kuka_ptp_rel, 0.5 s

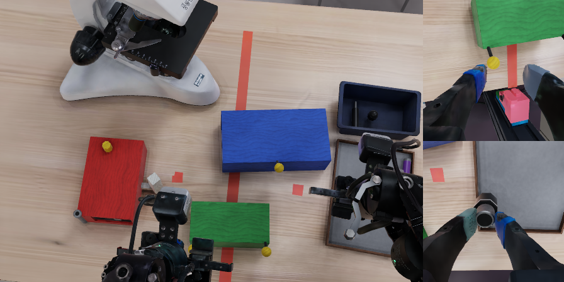R joints 8 35 -23 93 39 -26 -74, 254 -194 76, 17 2 -99, -9 -100 -4, 20. L joints 28 -14 24 125 -15 23 64, 154 51 107, 35 -27 -90, -8 -96 26, 36. Camera 37 13 890, 35 3 -94, 9 -100 0

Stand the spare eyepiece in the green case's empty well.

R: PTP_REL {A1 -20.99, A2 1.64, A3 12.09, A4 13.07, A5 7.63, A6 7.83, A7 22.18}
R: GRIP(7.1)
L: PTP_REL {A1 -13.39, A2 3.25, A3 -9.56, A4 -2.46, A5 -20.29, A6 -1.85, A7 15.34}
L: GRIP(36.5)
